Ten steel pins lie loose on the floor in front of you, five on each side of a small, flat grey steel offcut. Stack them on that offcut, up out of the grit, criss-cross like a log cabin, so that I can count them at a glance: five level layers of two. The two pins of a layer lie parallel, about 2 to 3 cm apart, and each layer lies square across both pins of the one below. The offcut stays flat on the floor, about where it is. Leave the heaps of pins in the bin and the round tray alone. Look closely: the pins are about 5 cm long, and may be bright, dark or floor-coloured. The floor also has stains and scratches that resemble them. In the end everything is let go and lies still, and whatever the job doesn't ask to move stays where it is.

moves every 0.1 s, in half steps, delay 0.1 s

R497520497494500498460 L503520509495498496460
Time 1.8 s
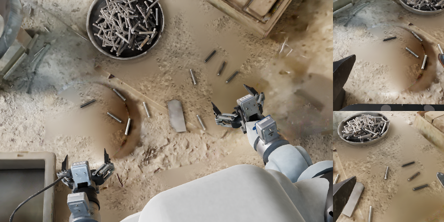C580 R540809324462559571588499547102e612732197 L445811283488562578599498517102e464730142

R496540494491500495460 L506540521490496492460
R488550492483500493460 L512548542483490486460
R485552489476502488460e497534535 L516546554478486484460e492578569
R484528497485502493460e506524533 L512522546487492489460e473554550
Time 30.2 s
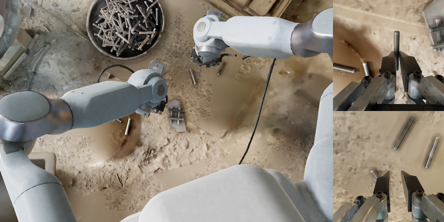C580 R530852356501600500594499466016e591717325 L492850316499600500597501474007e429718283

R527514553502566501500e515552467 L580506488501470498493
R524518537500548500500e512556464 L557508493501478498493
R515524519499536502500 L544510495501484498493e521538486
R505516510500518500500 L515506501500492500493e508526488
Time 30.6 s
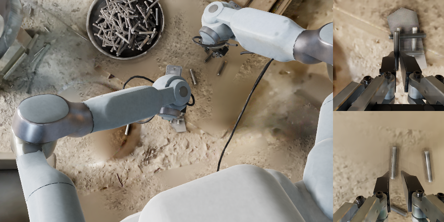C580 R535854363501600500578499437016e593724320 L503851314500600500599500489007e435724283

R493506502 L508502501
R490500499e500510494 L503498505
R494500498e502508494 L501498504
R493502496 L501498503
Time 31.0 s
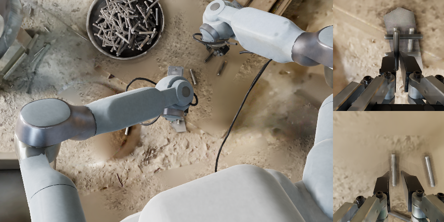C580 R536855365501600500574499433016e592726319 L505852313500600500600500491007e436726281

R495502496
hold
hold
hold
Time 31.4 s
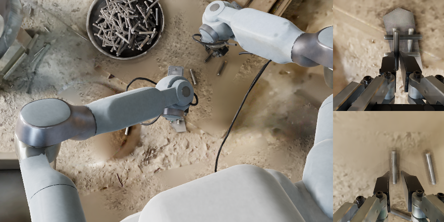C580 R535856364501600500574499433016e592727319 L505851314500600500600500491007e436726282

hold
hold
hold
R500514500 L500508500
R500526500 L498516499
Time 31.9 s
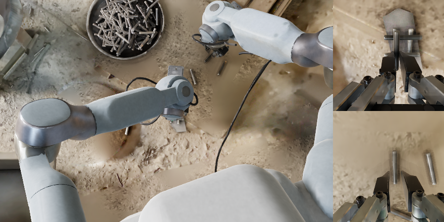C580 R535856364501600500574500433016e592728318 L505852314501600500600500491007e436727281

R501528498e492534479 L497520497
R504522499e496538473 L497520495
R499516496 L499512497e502518488
R500508500 L501508498e500518487
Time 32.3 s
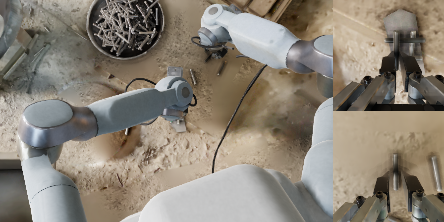C580 R535861364501600500575499433016e590732316 L504854314500600500600500491007e436728281

R501502503499502502484 L501504496498498499514
R502502501500500500484e504512489 L496504499500498500509
R502502501500500500490e503512490 L494502498499498502507
R499502497499502502493 L494502498
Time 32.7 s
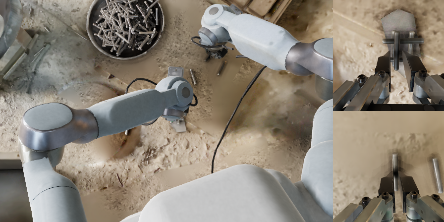C580 R535861364501600500574499433007e590734314 L505855314501600500600500491016e437730280

R501500498499500502493
R503500499500500500493
R503486499 L503488499
R502472501 L503474499
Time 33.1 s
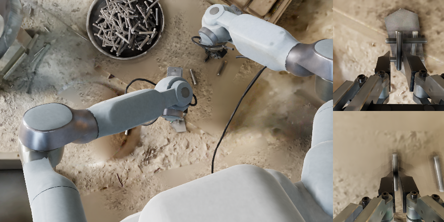C580 R535861364500600500574500433007e591734314 L504855314500600500600500492016e436730279

R492458487500494500493 L486472498501502498500
R481450475502488501493e534506479 L468476496501504498500
R459454438501474503493e535514471 L441486487500506500500
R442464401499466504493 L430490484500510500500e438482476
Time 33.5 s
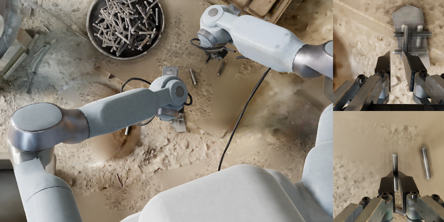C580 R533853359502600500578499438007e595734313 L500851313501600500600499490016e430727279

R436476385499458502493 L419498478499510502500e436482471
R436482385499458502493 L421500479500508500500
R443490383499458502493 L425504480500510500500
R443494385499458502493e491524482 L419508478500510500500
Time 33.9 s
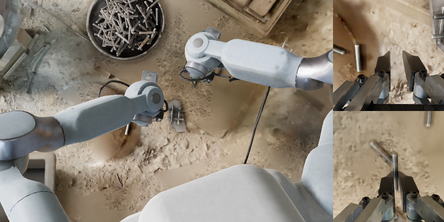C580 R522849338501600500592499462007e598735310 L485850309500600500599499484016e419723274

R443500391499460502493e481530481 L428514481500508500500
R445502398499466502493 L434520483499508502500e475470498
R462506429500476500493 L459524489e496474513
R472510449500482500493 L467524498
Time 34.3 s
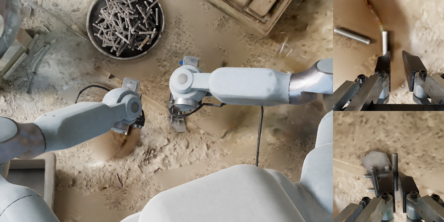C580 R512849318500600500599500486007e595739307 L472854305501600499598499478016e412719271

R490508480500492500493 L487514500
R496502492 L496504501
hold
R499498504
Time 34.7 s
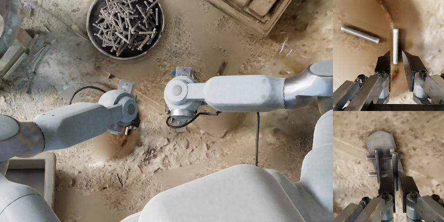C580 R509851314501600500600499492007e593741307 L469856305500600499597500478016e413718272

R499498504
R499498504
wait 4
R502510501 L499514502
R504520501 L499526502
R503522499 L499530497
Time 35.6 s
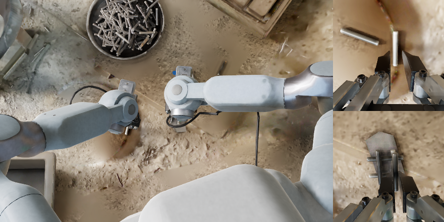C580 R510852314500600500600500491007e593741306 L470857306500600500597500477016e413719272

R499518496 L497524497e515498513
R499512497 L498514499e513490519
R501508498 L496506501
R499504497500498500514 L493502502500500500484
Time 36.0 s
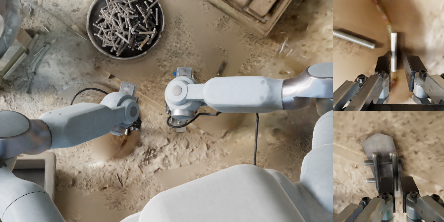C580 R510854314500600500600500491007e592742306 L470861305500600499597500477016e416719274

R497502497500498500509 L494502500500500500484
R499500497500500500507 L496502501500500500491
L496502501500500500493
L496502501500500500493
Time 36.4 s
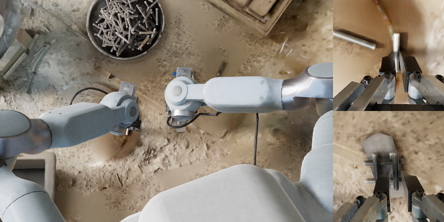C580 R510855314500600500600500492016e592742306 L470861305500600499597499477008e416719274

L496502501500500500493
R499488497 L496486501
R499474497 L496472501
R503474511500496500500 L511458499500486500493
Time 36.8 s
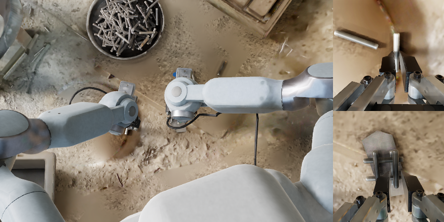C580 R510854313501600500600499492016e592742306 L469860305500600500597500477008e416718274

R505478529500494500500 L527452500501474498493e491480503
R512484546502490501500 L549456503501452498493e497500497
R517488558502486501500 L556462508501436498493
R521494564502486501500 L570474504499432496493
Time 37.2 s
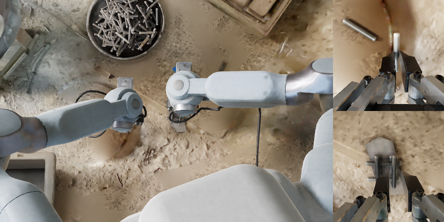C580 R511850318500600499600500499016e593739308 L473852307499600500600501504008e414717274

R521496564502486501500 L568480503499432497493
R522500562501486498500 L570486506501430498493e524564472
R521500564501484498500 L570490506501430498493e526574464
R520502563503484499500 L569496501499428496493
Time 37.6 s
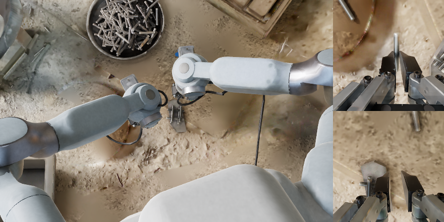C580 R514850328500600499599500510016e594735311 L485848308498600501585501552008e418726270

R522506562503486499500 L570496506499428496493
R525510561501486498500 L565498506499430497493e548568467
R524512562501486498500 L563500506499430497493e555574459
R519514557502488501500 L563506501499434496493
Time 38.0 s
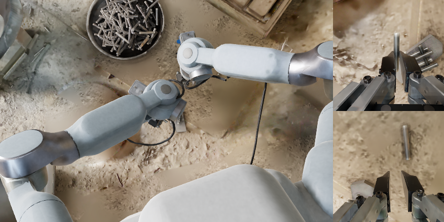C580 R519852341500600499597500523016e593732314 L499847310499600500542500591008e428740265

R514518547502490501500 L556506503501440498493
R512520529501494498500 L541510503501456498493
R505518516e479484519 L531512502499470497493e541540469
R499510508e486484517 L512508502498484499493e526528473
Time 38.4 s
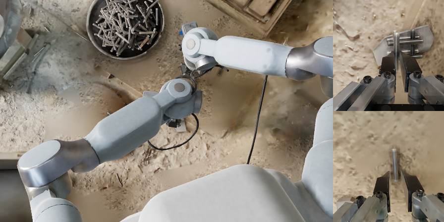C580 R520855346500600500596500527016e591731316 L506849311499600501513499599008e435747261

R503500511 L509504497499494497493
R500498506
R499498504
hold
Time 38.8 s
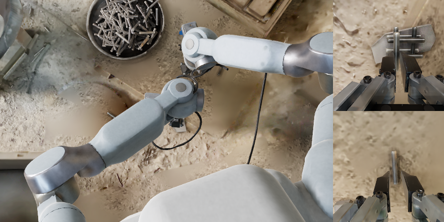C580 R521856347501600500596499528016e590730318 L508850311500600500508500600008e438751258

hold
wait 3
R501512498500496500500 L501508498
R501526498500494500500 L499518496
R504528495 L497522495
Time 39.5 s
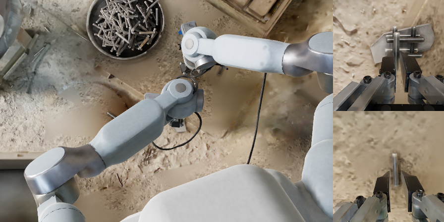C580 R520857348500600500596500529016e589730318 L508850311500600501509499600008e438751257

R506526494e485496508 L499518497
R506516496e487488513 L502510501e516516484
R504506501 L504506499e516516482
R503502503500500500484 L506504494496498499514
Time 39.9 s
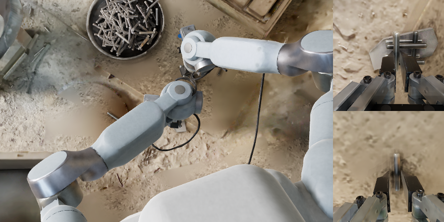C580 R520861347500600500595500530016e586730319 L507853311500600501509499600008e440753255

R501502498500500500484 L503500497498500499509
R503502499500500500490 L502500501500500500507
R503502499500500500493
R501502498500500500493
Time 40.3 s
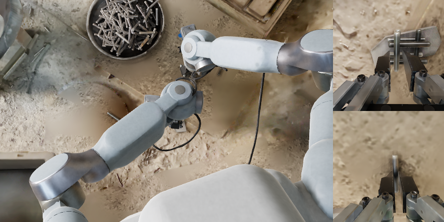C580 R520861347500600500595500530007e586729319 L507853310500600500509500600016e440754254

R501502498500500500493
R501486498 L500486500
R501472498 L500474500
R496454492500488500493e515462519 L478472503500508500500
R487444487502476501493e512452527 L453478504500514500500
R476448463502452501493 L417488505500522500500e440486476
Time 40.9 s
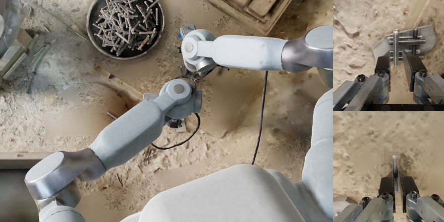C580 R520855345501600500594499535007e588726321 L505849310500600500512500599016e437752254

R472458445500434500493 L399492505500530500500e431482471
R468472431497428501493 L387498505500530500500
R467480435499428502493e467458529 L389500506500530500500
R465488432500428500493e439444539 L388506508500530500500
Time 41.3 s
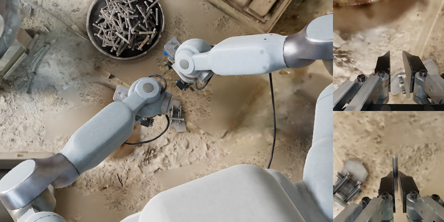C580 R514848333499600500565500576007e585717326 L482849311501600500535500594016e422747249

R468490435501426498493 L389510506500530500500
R476496444501432498493 L398520505499526502500
R479500447501440498493e427460523 L404528505499524502500
R485506462501456498493e432466516 L437530501499516502500
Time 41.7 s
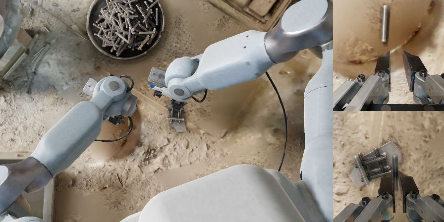C580 R508848320500600500522500598007e573710332 L464852313502600500554499584016e413742247

R488510477500468500493 L454532500501508503500
R497508495500486500493 L485520499
Re487492502 L491510495
R499498504e491492503 L495502496
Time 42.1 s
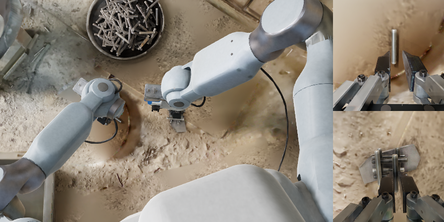C580 R506849317500600499508501600007e566707333 L459856313501600501557499582016e411741246

R499498504 L497502497
L497502497
R497498501
R497498501
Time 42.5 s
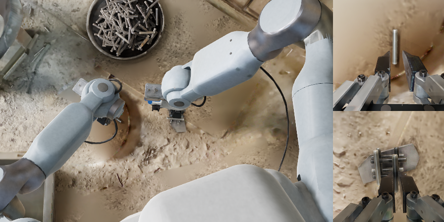C580 R507849317500600500509500600007e565706333 L459856313501600501557499582016e412741246

R497498501
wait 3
R498508499 L500514500
R499518497 L500526500
R501522496e462496500 L503528499
R506522496e455488502 L504522499
R507512504 L504512501
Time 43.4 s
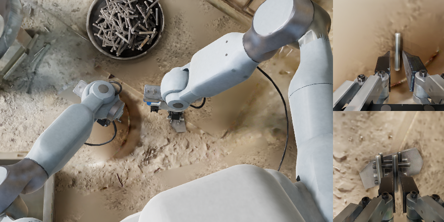C580 R505852316499600499509501600007e561706333 L458861313500600501557499582016e413742246

R510508509 L504506501
R505504504501500498514 L504502501498500499483
R504502501501498498509e485492501 L504502501498500499484
R504502499501498498507e485492501 L503502499500498500491
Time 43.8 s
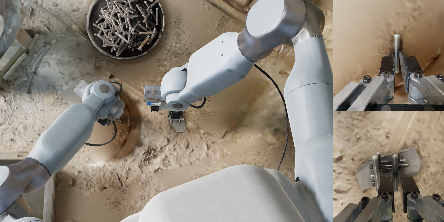C580 R506853317500600500508500600012e558705333 L458861313500600500557499582008e414742246

R504502501 L502502501500498500493
R504502501 L503500499500500500493
L503500499500500500493
R503488499 L503486499
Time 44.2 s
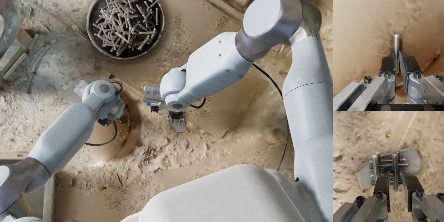C580 R506853317500600500508500600016e557704334 L458861313500600500557499582007e414742246

R503474499 L503472499
R513472513500520500500 L508460502500504500493
R523478526500538500500e529476507 L515454507501508498493
R538488544502560501500e549484505 L541452509501524498493
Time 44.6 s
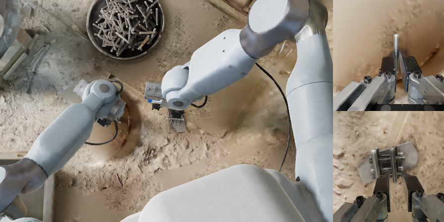C580 R508849318501600500517500598016e561701334 L459857312500600500558500581007e412741246

R549490556502574501500 L559452506500538500493e506496519
R560496561500580500500 L577460508503546499493e519500527
R554498555499580502500 L584468508503546497493
R551502556502582501500 L578478506500546500493
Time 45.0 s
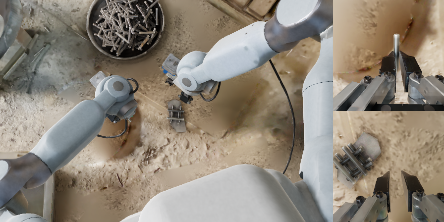C580 R518848329500600500565500576016e574701334 L470849313500600500577500564007e414740250

R555504558502582501500 L578480506500548500493
R553506557500580500500 L578486506502548501493
R557506558500582500500 L572490504502546501493
R554510560502582501500e570540466 L577494504500548500493
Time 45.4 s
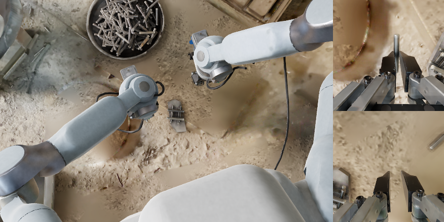C580 R530848340500600499596500527016e587704331 L485847313500600500594500535007e420740258

R557514558502582501500e570552458 L572496506500548500493
R549522550499576502500 L565500508500542500493
R543524548500568500500 L559504506502538501493
R534528536501548498500e524552466 L540508507502528501493
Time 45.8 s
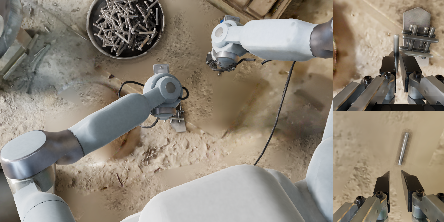C580 R540851350500600500596500472016e598711324 L500846313501600500600499503007e428739266

R526530525501532498500e521556463 L528510503500518500493e523478539
R509522505499518502500 L509506505499508502493e511478531
R502508501499506502500 L498498508
L496498505
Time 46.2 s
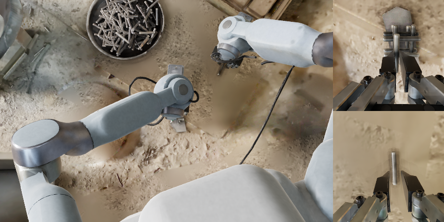C580 R545856354501600500589499454016e601719320 L505848313501600500600499492007e433737271

hold
L499498504
L501496503
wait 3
R500514500 L500508500
R500526500 L501516498
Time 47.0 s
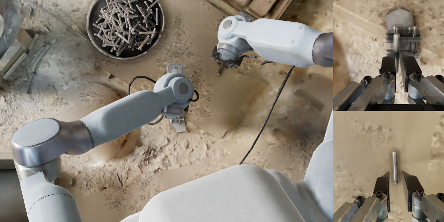C580 R544856355500600500589500454016e601719319 L505848314500600500600500492007e433737272

R499528496 L499522497
R497524497e500540475 L499520497e505490512
R499516497e507540471 L498512499e503484516
R494510494 L494506504
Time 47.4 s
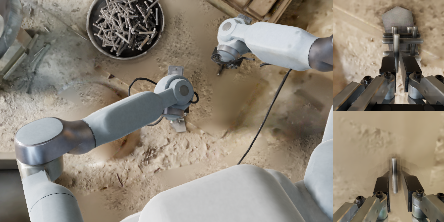C580 R545861355501600500589500454016e600723317 L505851313500600499600500491007e434736273

R492502498500498500484 L495504503502500501514
R495502496500498500484 L500502500500500500509
R495502496500498500490 L500500500500500500507
R495502496500498500493
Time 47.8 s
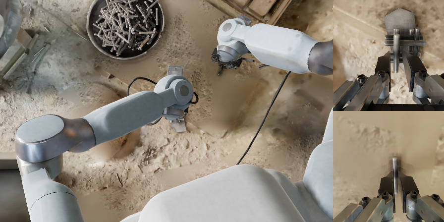C580 R545861355500600500589500454007e601725316 L505852314500600500600500491016e434735274

R497502497500498500493
R497502497500498500493
R497486497 L498488499
R497472497 L498474499
R492454493500498500493e530500485 L496462499
R483444486500496500493e534502479 L494456498e475470511
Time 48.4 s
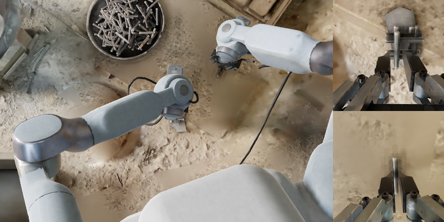C580 R544858353501600500590499456007e602725316 L504849313500600500600500491016e432734274

R449446450499488504493 L473452485e454462504
R429450427501480503493 L453448476
R418462410501474503493 L438458465500500500540
R416472408500474500493e482526492 L439468461501500498540
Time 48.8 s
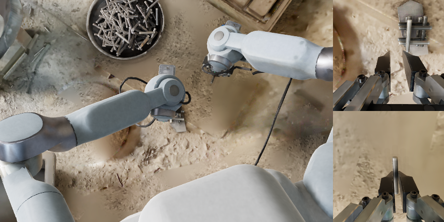C580 R535849343501600500593499464007e605726313 L497840310500600500600500492021e423728273

R415482405500474500493e470538490 L434480458500500500540
R410490401499474504493 L432486457500502500540
R422496410499476502493 L440494459500502500540e447466470
R432502419500478500493 L443500463500502500531e454466474
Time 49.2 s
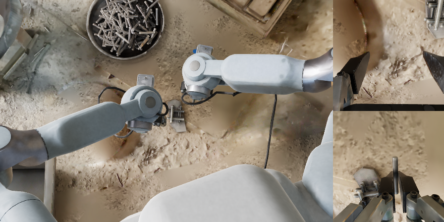C580 R517846323500600500599500484007e599732312 L482836302500600500600500492085e410723266

R451508442498484499493 L458508474500502500515
R469512460498490499493 L471512480498500499505
R492508487e490514492 L489508488
R501504496e499510491 L496504492e497492503
